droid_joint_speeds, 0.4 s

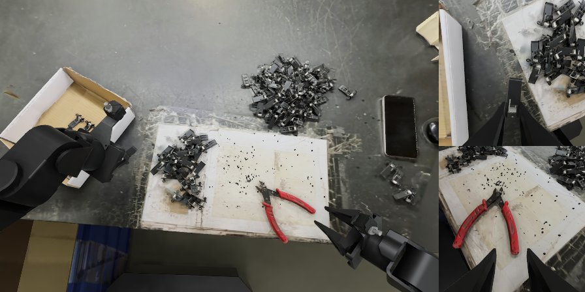R joints -12 47 5 -65 -29 64 16, 421 -384 49, 51 62 -60, 77 -64 0, 36. L joints 57 -20 -71 75 65 22 -71, 532 60 89, 18 -19 -96, -47 -88 9, 16. Camera 408 -160 600, 29 1 -96, 3 -100 -1

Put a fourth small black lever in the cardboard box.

[0.00, 0.00, 0.00, 0.00, 0.00, 0.00, 0.00, 0.64, 0.07, -0.18, -0.03, -0.11, 0.10, -0.31, 0.02, 1.00]
